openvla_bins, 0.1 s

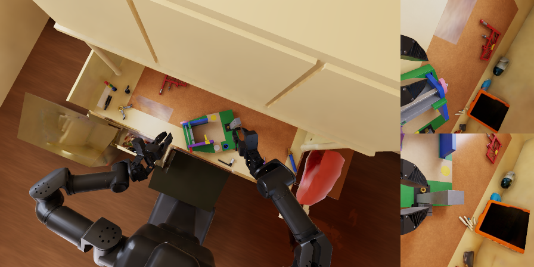R 189 -9 964, -16 -60 78, 97 -22 3, 31. L -167 8 1011, 44 -66 61, 87 16 -47, 27. Camera 1126, 0 -12 -99

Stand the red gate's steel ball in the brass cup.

128 128 128 128 128 128 87 126 123 129 131 127 128 74
